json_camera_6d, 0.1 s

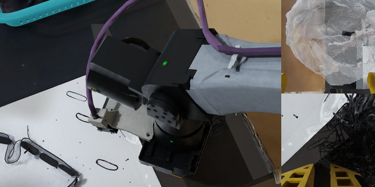R 45 75 907, 1 39 92, 34 -87 36, 15. L -453 63 603, -19 -9 98, 92 -36 15, 93. Camera 889, 0 -39 -92
{"right": {"position": [0.045, 0.075, 0.907], "rotation": [-0.939, -0.311, 0.147, 0.344, -0.865, 0.365], "gripper": 0.015}, "left": {"position": [-0.453, 0.063, 0.603], "rotation": [-0.337, -0.929, -0.149, 0.922, -0.358, 0.148], "gripper": 0.093}}

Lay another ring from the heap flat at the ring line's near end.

{"right": {"position": [0.042, 0.079, 0.912], "rotation": [-0.936, -0.320, 0.146, 0.351, -0.860, 0.369], "gripper": 0.014}, "left": {"position": [-0.452, 0.063, 0.602], "rotation": [-0.337, -0.929, -0.150, 0.922, -0.358, 0.147], "gripper": 0.093}}
